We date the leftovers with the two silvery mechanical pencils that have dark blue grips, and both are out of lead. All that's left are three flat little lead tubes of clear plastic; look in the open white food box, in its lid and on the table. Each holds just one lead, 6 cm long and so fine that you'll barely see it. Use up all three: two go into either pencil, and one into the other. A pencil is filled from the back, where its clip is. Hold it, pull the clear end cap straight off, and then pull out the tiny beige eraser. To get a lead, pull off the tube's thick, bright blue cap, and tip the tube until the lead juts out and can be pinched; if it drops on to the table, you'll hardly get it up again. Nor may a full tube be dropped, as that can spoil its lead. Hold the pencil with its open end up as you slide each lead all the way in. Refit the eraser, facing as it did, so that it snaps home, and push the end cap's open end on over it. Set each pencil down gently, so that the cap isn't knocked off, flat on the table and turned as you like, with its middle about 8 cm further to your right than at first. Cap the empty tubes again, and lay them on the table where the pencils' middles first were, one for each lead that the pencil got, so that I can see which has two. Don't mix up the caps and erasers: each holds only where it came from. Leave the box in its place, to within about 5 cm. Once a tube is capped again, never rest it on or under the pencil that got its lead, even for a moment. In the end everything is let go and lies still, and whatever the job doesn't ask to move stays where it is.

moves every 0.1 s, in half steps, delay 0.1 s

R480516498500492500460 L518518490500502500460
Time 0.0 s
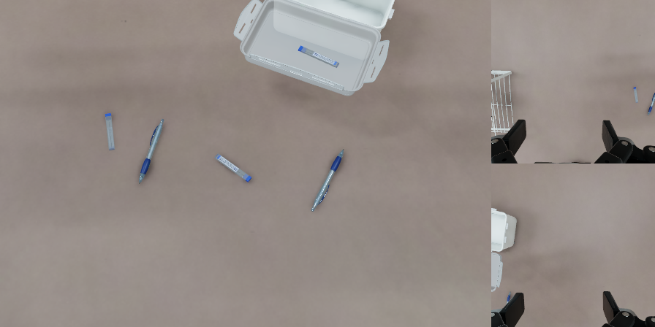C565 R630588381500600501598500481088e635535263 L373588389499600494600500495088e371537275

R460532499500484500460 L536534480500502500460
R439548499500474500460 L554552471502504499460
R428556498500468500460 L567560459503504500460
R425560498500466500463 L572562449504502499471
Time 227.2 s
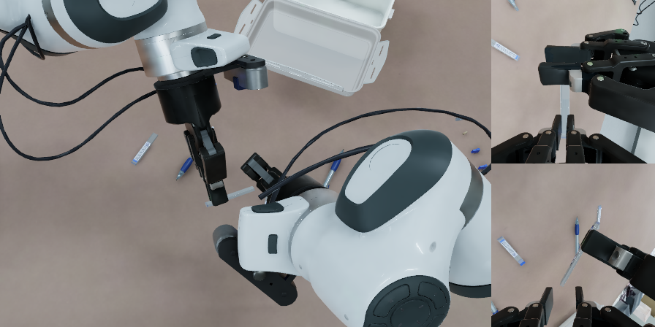C565 R512660319471571564432437538030e613537257 L497658307524570433529429436010e391553297

L501488502494500518500
L504488502492498522500
L507490502492498525500
L507494505493498526500
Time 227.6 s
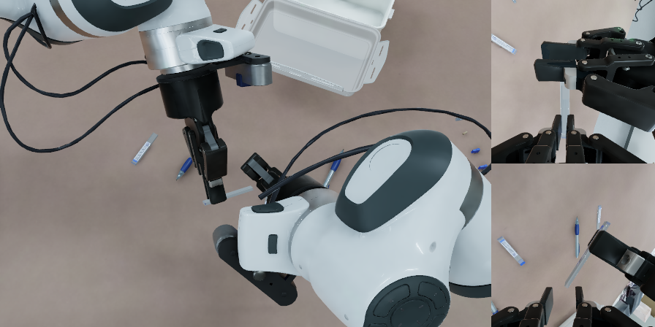C565 R512660319471571564432437538030e613537257 L497656307520569430533428439010e392554298

L508496506493498526500
L508496506493500526500
L508494506493500526500
L509494508493500526500
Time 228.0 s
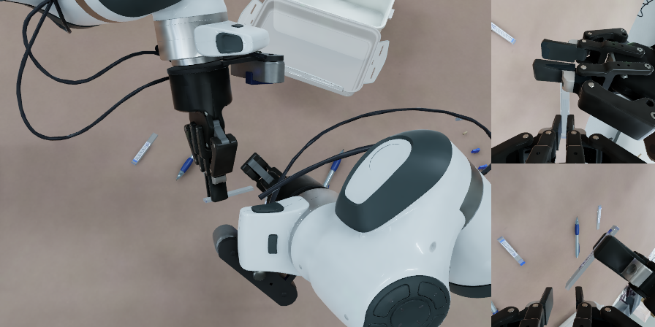C565 R512660319471571564432437538030e613537257 L497654307512567427541430442010e395557300

L509494508495498525500
L511494507495498525500
L511494507495498525500
L511494507495500525500
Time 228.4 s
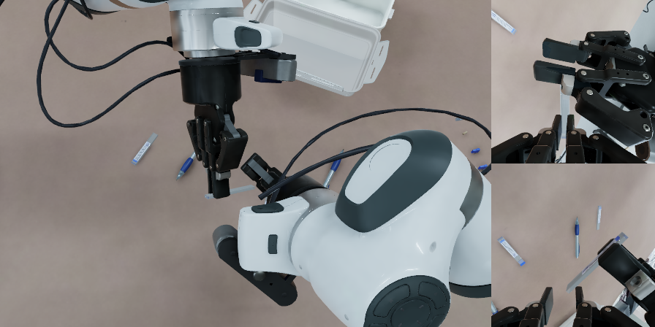C565 R511660318471571564432437538030e613537257 L498652307505565424548432445010e399561302

L511498507497500521500
L509502505499500514500
L507506505502498509500
L504506505504498507500
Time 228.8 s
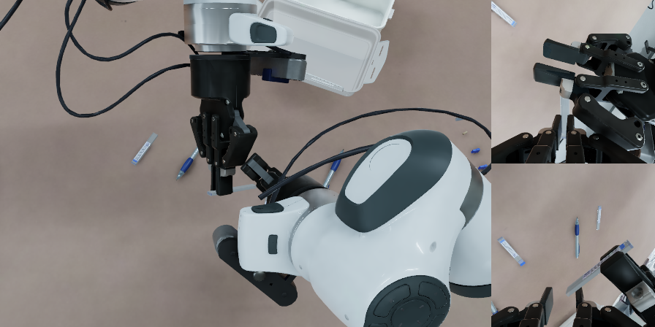C565 R511660318471571564432437538030e613537257 L498651307501563422553433447010e402565304

L503504503504500507500
L503502500505500506500
L503502500504500505500
hold
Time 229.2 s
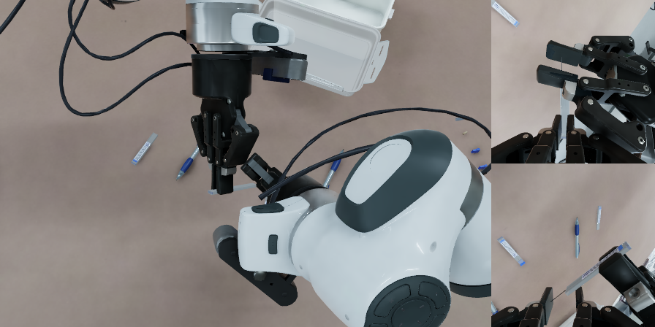C565 R511660319471571564432437538030e613537257 L499651308500563422554435447010e403565304

hold
hold
hold
hold
